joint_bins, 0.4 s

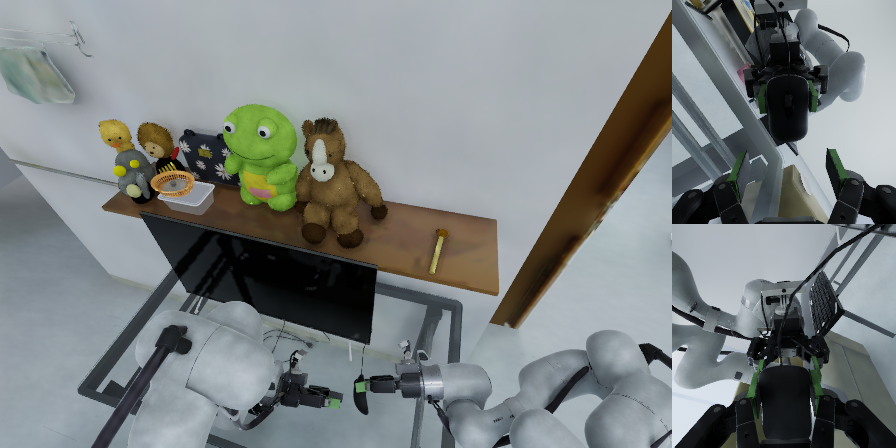R joints 118 -91 -138 -158 -80 198 11, 262 -12 159, 6 100 -7, 45 -9 -89, 52. L joints -48 28 30 -154 -99 78 115, 233 43 135, -22 -97 -1, -46 10 88, 80. Camera -76 39 1141, 70 -2 -71, -6 -100 -3

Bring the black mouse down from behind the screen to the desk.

130 129 128 128 128 130 128 34 128 128 128 128 128 128 128 232
